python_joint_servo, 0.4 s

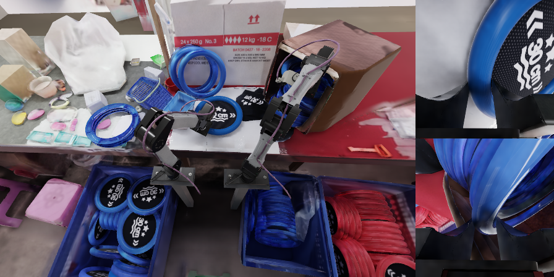R joints -36 103 113 -70 -4 -102, 340 -468 256, 42 -24 -88, 81 -34 48, 35. L joints -35 85 41 -23 -21 -95, 274 32 25, 51 8 -86, 79 -45 43, 37. Camera -299 -40 866, 52 6 -85, 5 -100 -4
right.servo_j([-0.632, 1.804, 1.965, -1.228, -0.061, -1.774])
right.gripper.move(0.035)
left.servo_j([-0.613, 1.481, 0.714, -0.395, -0.370, -1.666])
left.gripper.move(0.037)

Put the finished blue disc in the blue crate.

right.gripper.move(0.000)
left.gripper.move(0.000)
